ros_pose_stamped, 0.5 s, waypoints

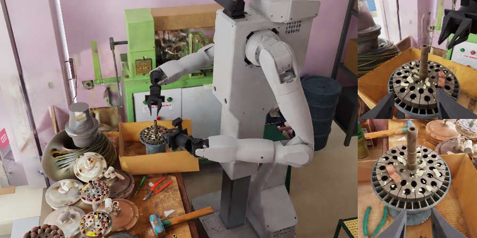R 413 -181 233, 31 79 -52, 94 -33 6, 28. L 414 27 252, 40 -90 -16, -91 -40 2, 48. Camera 891 1496 1391, -28 -78 -56, -94 34 0
right_pose: {position: {x: 0.4128, y: -0.1811, z: 0.2328}, orientation: {x: -0.704, y: -0.515, z: -0.412, w: 0.261}}
right_gripper: {position: 0.0279}
left_pose: {position: {x: 0.4144, y: 0.0269, z: 0.2517}, orientation: {x: 0.641, y: -0.410, z: 0.539, w: 0.360}}
left_gripper: {position: 0.0482}

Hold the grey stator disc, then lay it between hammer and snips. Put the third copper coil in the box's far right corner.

right_pose: {position: {x: 0.4173, y: -0.1675, z: 0.2400}, orientation: {x: -0.616, y: -0.636, z: -0.344, w: 0.313}}
right_gripper: {position: 0.0275}
left_pose: {position: {x: 0.4141, y: 0.0173, z: 0.2566}, orientation: {x: 0.621, y: -0.434, z: 0.534, w: 0.375}}
left_gripper: {position: 0.0492}
